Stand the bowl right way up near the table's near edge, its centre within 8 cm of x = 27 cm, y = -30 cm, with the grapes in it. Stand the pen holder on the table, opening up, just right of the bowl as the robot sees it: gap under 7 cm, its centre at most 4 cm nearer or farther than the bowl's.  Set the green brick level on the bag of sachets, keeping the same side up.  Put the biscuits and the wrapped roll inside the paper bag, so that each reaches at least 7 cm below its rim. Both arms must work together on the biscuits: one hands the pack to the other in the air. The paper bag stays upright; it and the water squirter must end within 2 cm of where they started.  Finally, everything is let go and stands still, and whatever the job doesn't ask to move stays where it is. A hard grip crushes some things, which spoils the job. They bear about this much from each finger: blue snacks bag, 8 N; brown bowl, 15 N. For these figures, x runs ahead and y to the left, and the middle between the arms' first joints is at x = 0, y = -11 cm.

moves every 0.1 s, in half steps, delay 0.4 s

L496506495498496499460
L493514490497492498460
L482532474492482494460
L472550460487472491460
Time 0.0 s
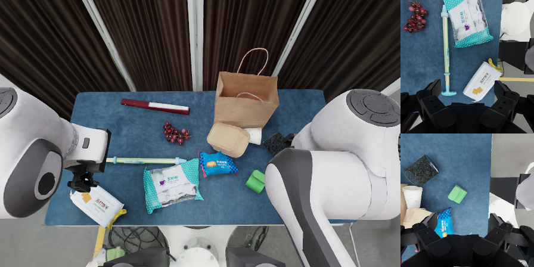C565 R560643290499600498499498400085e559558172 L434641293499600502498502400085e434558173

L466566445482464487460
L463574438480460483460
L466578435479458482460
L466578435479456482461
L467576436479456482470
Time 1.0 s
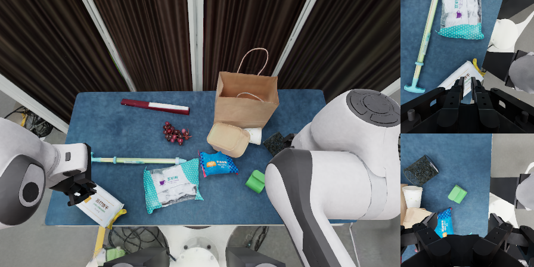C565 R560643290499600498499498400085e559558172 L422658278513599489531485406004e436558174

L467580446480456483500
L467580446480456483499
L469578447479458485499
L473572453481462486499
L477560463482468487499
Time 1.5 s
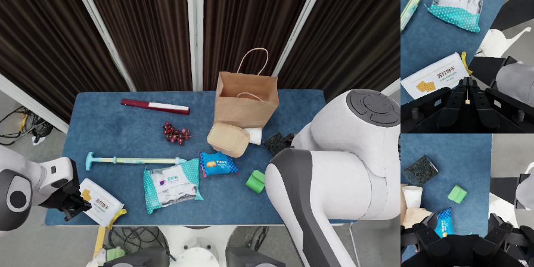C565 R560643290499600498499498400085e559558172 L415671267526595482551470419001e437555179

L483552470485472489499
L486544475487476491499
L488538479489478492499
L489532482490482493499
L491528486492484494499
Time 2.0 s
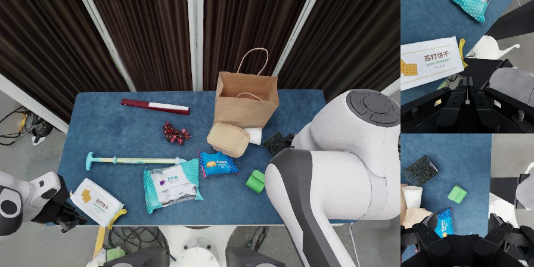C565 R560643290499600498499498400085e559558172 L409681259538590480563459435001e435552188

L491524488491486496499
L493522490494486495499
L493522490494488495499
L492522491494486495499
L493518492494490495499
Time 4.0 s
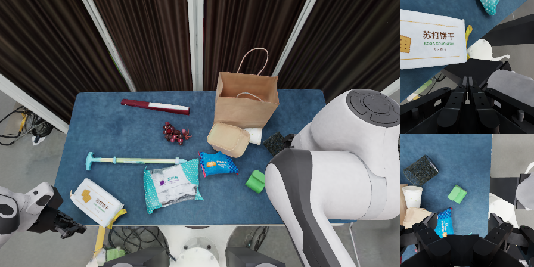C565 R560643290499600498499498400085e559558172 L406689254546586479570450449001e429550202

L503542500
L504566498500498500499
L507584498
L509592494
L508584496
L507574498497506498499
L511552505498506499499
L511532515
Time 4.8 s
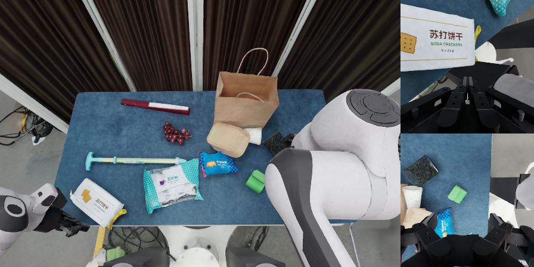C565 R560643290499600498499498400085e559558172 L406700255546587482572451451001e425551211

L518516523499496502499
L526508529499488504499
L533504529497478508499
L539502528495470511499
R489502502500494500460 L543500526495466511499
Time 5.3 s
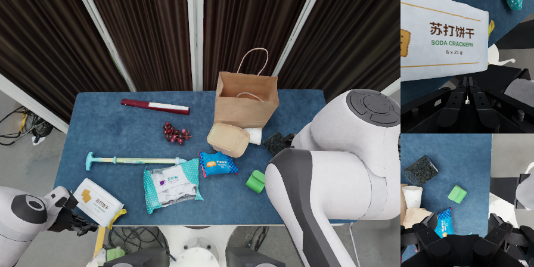C565 R560643290499600498499498400085e559558172 L407708256547586481573450452001e421552223

R478504503502490501460 L545498526495464511499
R447512508503476502460 L544494528495464511499
R422518512506464502460 L544492528495466511499
R423520510505468504460 L536490522497474508499
R418526510505464504460 L533490522497474508499
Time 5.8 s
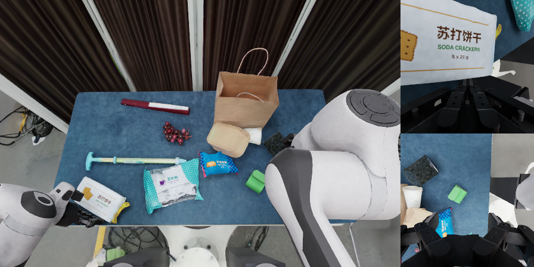C565 R560643290499600498499498400072e559558172 L411709261545588487582453468001e423552225

R415530512505460504460 L533490522497472508499
R422530512504464505464 L532490521497476508499
R415532512504462505474 L532490524497476508499
R412532512504458505483 L531490525497474508499
R420530511504462505492 L529492521498476506499
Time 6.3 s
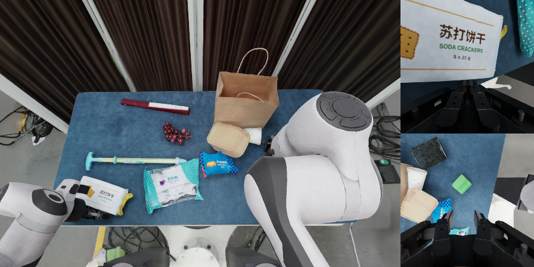C565 R545644292498600503522503402022e562558174 L416709266543590492589456489001e425552224

R415532512505460504500 L528492523495476506499
R409532512505458504500 L528492526495474506499
R417530511505462504500 L525492523495476506499
R413532510504462505499 L524492528495474506499
R411532514504460505499 L523492529494474505499
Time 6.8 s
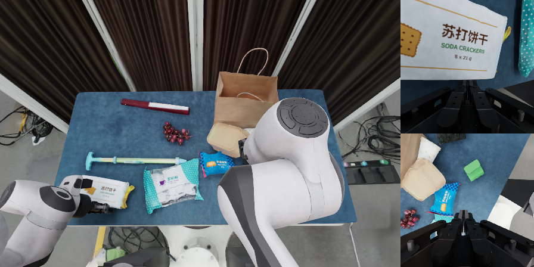C565 R532647294496600506541507409001e564556178 L419709270541591496591459503001e426552225

R418528514502462504499 L520492530495476504499
R411528516502460504499 L519492531495476504499
R404526519502458504499 L517492535494474505499
R411522519502462504499 L516494532494478505499
R407524518502462504499 L514496528496482505499
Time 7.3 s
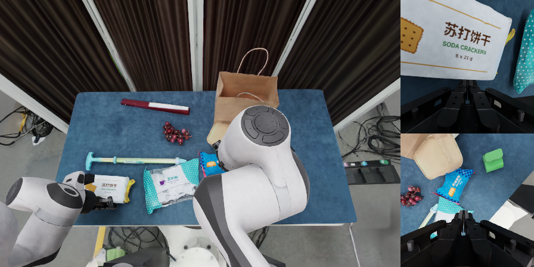C565 R517651295492599509561512422001e565554184 L421709274539592498591462520001e427552225

R403526521505458504499 L513498522498486503499
R411526519502462504499 L511500515498490503499
R408528517505462504499 L511494508496494502499
R404532516505460504499 L510488503
R412528515505464504499 L510486500494500501499
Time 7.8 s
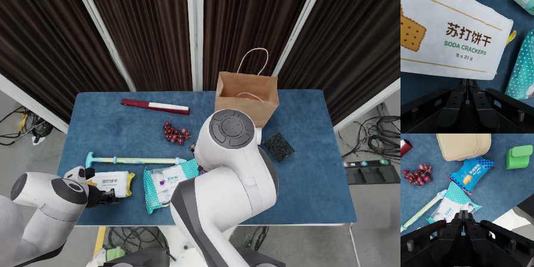C565 R503654297489599510578515439001e563551193 L423708279537593501588465533001e428552226

R407532511505462504499 L507470498
R402534512506460505499 L502456497
R411532509506464505499 L501450496
R407536508509462504499 L487438498504500498499
R404540506509460504499 L477430498507500500499
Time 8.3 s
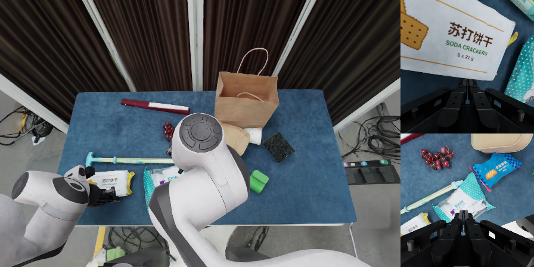C565 R488658299485598512589519459001e559550202 L423708279536593500587467537001e429551224

R412536505509464504499 L475434497507500500499
R409540502509464504499 L468438494512500501499
R404542502512462507499 L461444489516502502499
R413540503511466505499 L462454484515502503499
R411544499514464505499 L452466477520504503499
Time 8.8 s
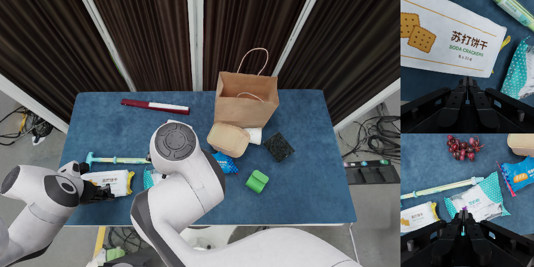C565 R473663299480597515596523482001e554550210 L419700281535594501587467536001e429550216

R407548498514462505499 L442476475526506505499
R414544499514466505499 L443484473525506506499
R410546498515464503499 L435490474530506510499
R406548500516462505499 L432492477533506509499
R413544500516464505499 L441492482531506508499e499504467
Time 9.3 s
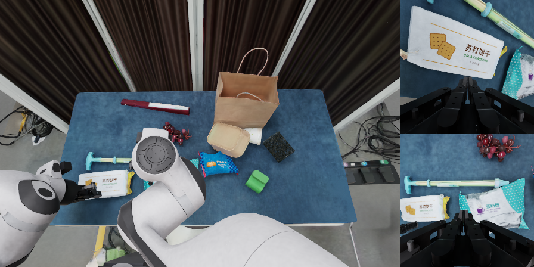C565 R459668298473595518596526505001e547551218 L409693282533594511587465534001e429550206

R414550502515464503499 L436494483533506509499e495504474
R420554501515466503499 L435494484535506510499
R427550501512470504499 L441494486532506511499
R445552504508478503499 L447496488528506509499
R462550504503486502499 L456496495524506508499
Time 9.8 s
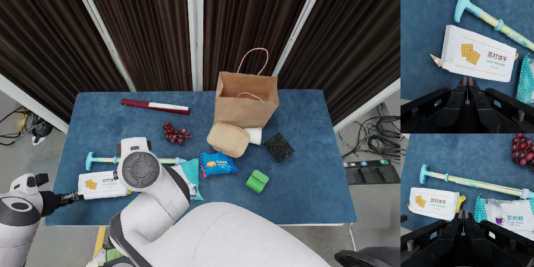C565 R445675296466592521592528527001e539554226 L394693279528592527589465528001e427550201

R474546508502490501499 L464496501520508507499
R480540507500492503499 L469496505517508507499
R481534506500494503499 L475498504514508505499
R484530505500494503499 L480500503512506504499
R485526507 L483502503509506504499
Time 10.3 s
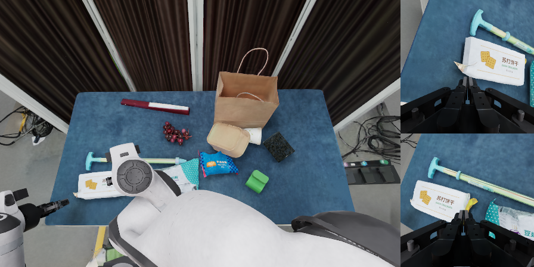C565 R438682296463591520588528538001e533558233 L383692275523587543591465522001e425551199

R487524508 L486502505508506503499e495498521
R487524508 L488502506509506502499e493498522
R488524506 L489502505507508500499
R488520506 L493502502506508499499
R488516506 L499502502504506498499
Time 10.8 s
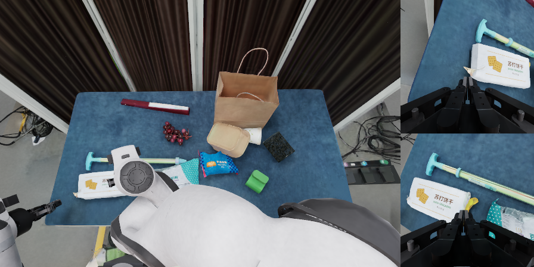C565 R437686296462590520587528539001e531560236 L377692275521585549592466519001e423551199

R488512506 L503500502504506498499
R488510506 L508500503504506498499
R491510506 L508498503504506498499
R494508505 L508498503504506498499
R498504503 L505498504
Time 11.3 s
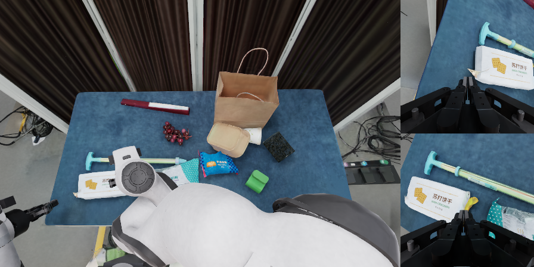C565 R437688296462590519587529540001e530561238 L375692275520584550593467518001e422551201

R499502502
hold
hold
hold
hold
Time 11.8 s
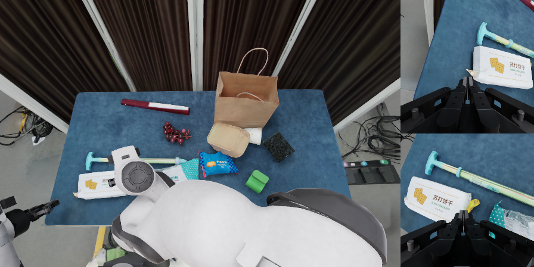C565 R435690297461590519587529541001e529562239 L376692276522583551593466516001e422551201

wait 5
R504506498499504502499 L502506504503502500499
R504514495500508503499 L501510508506504502499
R505536489500518503499 L503524520515512503499
R510560483502526504499 L506536532521520505499
R512580474502532504499 L508550540526526509499
R510590470502536504499 L505562544526530512499
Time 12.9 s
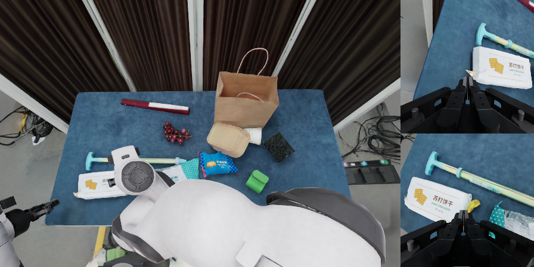C565 R435690297460590520587529540001e526563239 L376692276522581554593466514001e421551205

R507584478502530504499 L502570541523532512499
R499576487502524504499 L502576538522532511499
R498556499502518504499 L504578525513524509499
R498540509502512501499 L506580512505518506499
R495520514502510501499 L510568503499510502499
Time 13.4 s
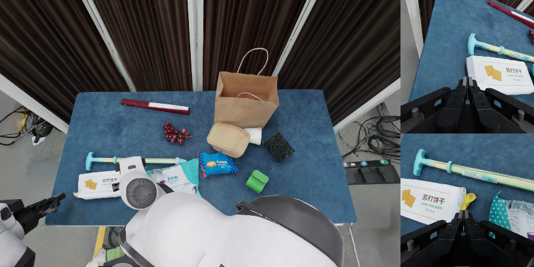C565 R436702293462589527591531527001e518567237 L378697284527570567595468495001e417553220

R492508514502508501499 L511552498496506499499
R486500512502508501499 L517534497
R481500509502508501499 L521518498
R472502504502508501499 L530510500
R464504501500506500499 L536506502
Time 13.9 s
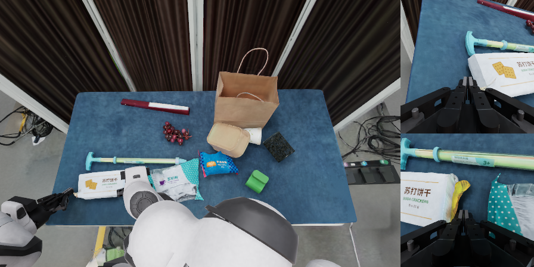C565 R436710292463588528592531524001e510572237 L378708287530566569595474483001e414560243

R466506502500506500499 L538506498
R469508505498506499499 L540504497
R481508506498508499499 L534504495
R485508507498508499499 L532502494
R488496503497506498499 L532492494494502498499
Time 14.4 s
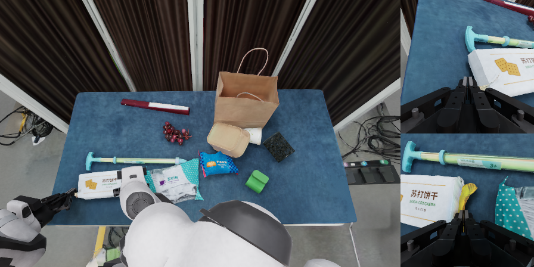C565 R432709291462587529592532524001e509573236 L380709288530566569595474483001e414561246

R488486503494506498499 L532482494492502497499
R489476502485506497499 L533472492484502495499
R490466500480506497499 L534462490478502493499
R492456497472506497499 L535454489472502491499
R494448495467504498499 L537448490468500489499
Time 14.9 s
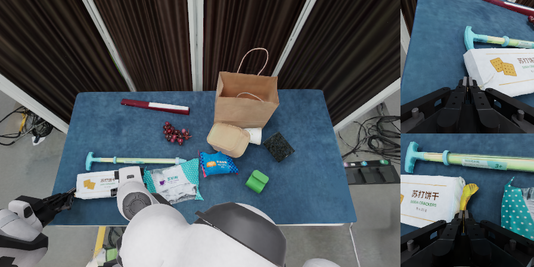C565 R431709292462588529592532523001e510573237 L380709288529567568595475483001e415560244

R495446494462502497499 L538446488465498490499
R495446494461500496499 L538448488463498490499
R493448492461498496499 L537450487462496492499
R492452487460498498499 L535450489462496492499
R489458482458498496499 L533456489460496493499
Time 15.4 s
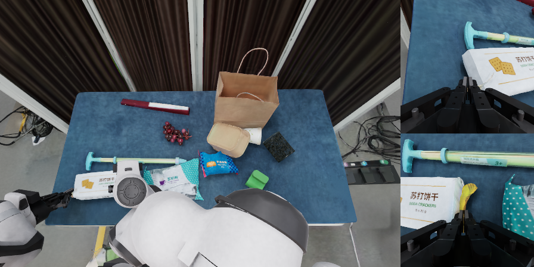C565 R431705291465592515593533515001e517570242 L380705287531577555595471487001e418556235

R488466479457498498499 L532462491462496494499
R487474478457498498499 L529472494461496496499
R484482478456498500499 L527480497462496497499
R481488479456498500499 L521484498460496498499
R478494479453498500499 L518486499461496496499
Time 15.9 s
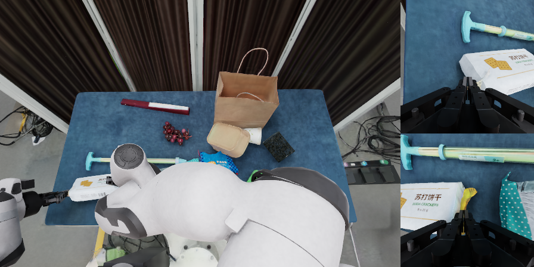C565 R432698291468594492594533506001e527568248 L381698284535588533593464495001e419552223

R476504482453500500499 L514492501458496496499
R472510484452500502499 L512502501458496496499
R471516486452500502499 L509514502455498497499
R468520486450500503499 L508522503452498497499
R467520488450500503499 L506526505451500499499
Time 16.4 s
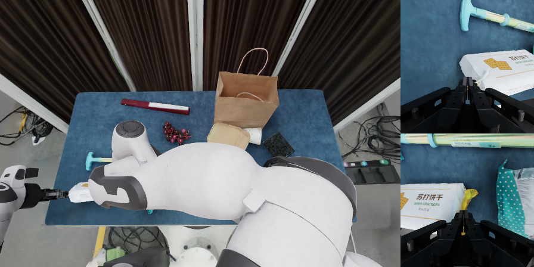C565 R434696289471591470595530498001e530570254 L383696283537592512592462504001e420552222

R465522490450500503499 L507528508450500500499
R467518491458498504499 L507524510457502501499
R468514494466500502499 L509518514466502502499
R468508499466500502499 L510510520464500501499
R468504504462500502499 L511508523462500502499
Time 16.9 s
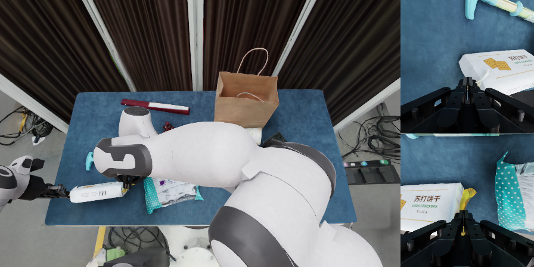C565 R434699289473581448596526490001e530578263 L383698282541591490591461514001e420555233

R468502509463502500499 L509506529457500501499
R468502516463502500499 L508506533453502500499
R467500521473502500499 L507506538450502500499
R467500521480502500499 L506508539449502502499
R466498520488502499499 L504508538450502503499
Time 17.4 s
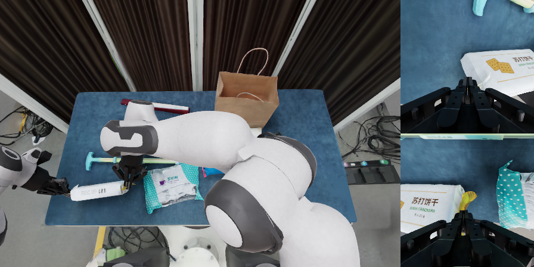C565 R434701291473570434596524487001e529588271 L383700284543586473590462522001e421561247

R467496515491502498499 L504506535453502503499
R468496506494502498499 L505504526468502504499e497550555
R468496499 L507502520478502503499
R476496492 L503500512486500505499
R481494489 L498498509491498506499
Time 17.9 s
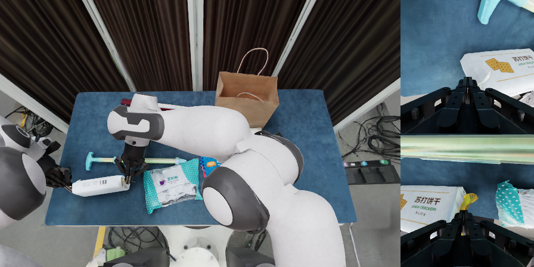C565 R433702296472563427596523484001e528597276 L383700289545575451589467530001e421570261

R497492488 L484496505494498505499
R513490489 L472492504495498506499
R527482490 L462482504501504506499
R543476489498498496499 L456472502506510502499
R549452487508496493499 L459452502517522497499
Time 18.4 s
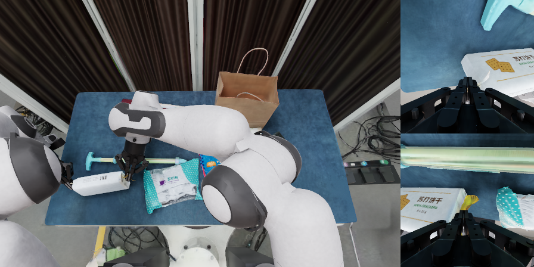C565 R433702298471563428596523483001e529598277 L382701291545571445589468532001e421575267

R555430483517496490499 L466434502526528495499
R554414480527494487499 L473416503533534492499
R555406479532494484499 L479408502539536491499
R555410476533496482499 L482408497539534491499
R558418475533498482499 L486414492539534491499
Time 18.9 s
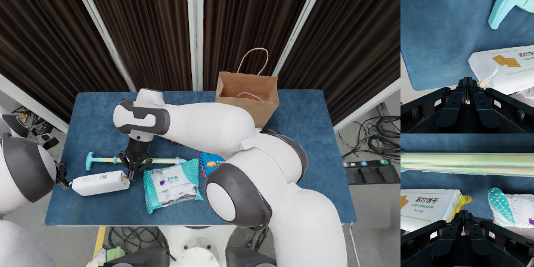C565 R437699300471564429596523481001e531593275 L376698291543573446590464524001e419574264

R552440476526500485499 L490434490531526495499
R547458477519500487499 L495452489524520498499
R535478479511502488499 L499474492516514502499
R526494482507502490499 L500488493511510505499
R519502484503502492499 L499496494507506508499
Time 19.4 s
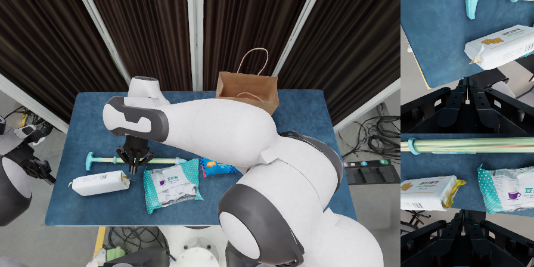C565 R443683301477578442597520488001e534578265 L372683292540579454589454498001e419566255

R516504485502502494499 L499498494505504506499
R513502485502502494499 L498498496504504508499
R512500487 L498496496504504508499
R509498487 L500494497504504505499
R504496491 L506494499
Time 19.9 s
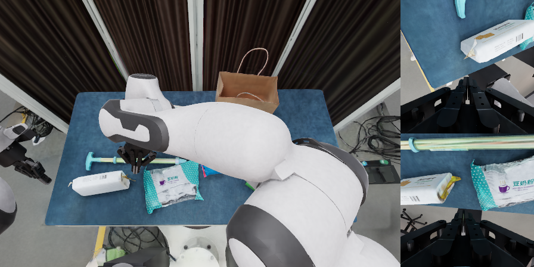C565 R446680300478581445598519489001e536572260 L372680291541581457587452492001e419562250

R502496494 L504496501
R498498496
hold
R497502500
R497504500
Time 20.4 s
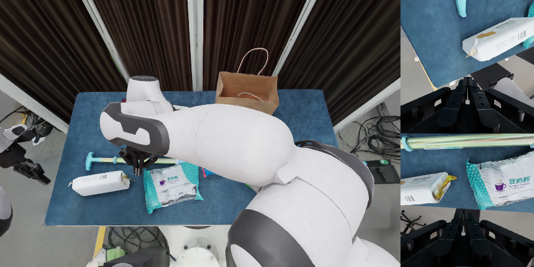C565 R448680298480582446598516488001e536571259 L371680291538583458588454489001e419561248

R498502503
R496502502
R496502502
R494502501
R494502501
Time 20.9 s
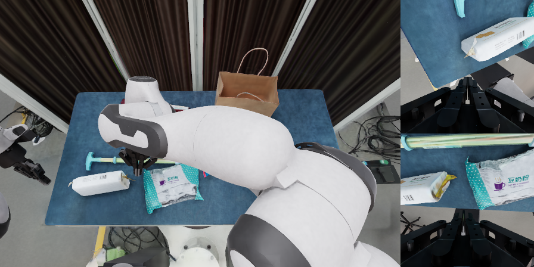C565 R448680298480582446598516488001e536570258 L372680291538583458588454489001e419561247

R494502501
R512500501500502500540
R527498500504504498540
R556496501506508495540
R584490497512512491540
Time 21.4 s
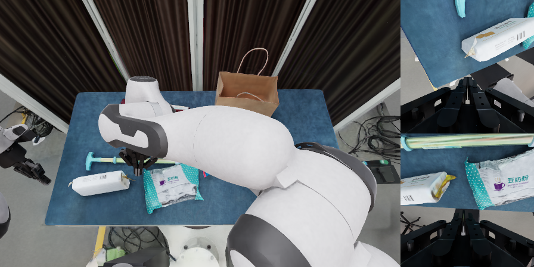C565 R448680298480582446598516488001e536570257 L372680291538583458588454489001e419561247

R602482496514514491540
R615478493518516489540 L498498503
R617476489518516489540 L498498503
R618476485518516489537
R595480483514512491529
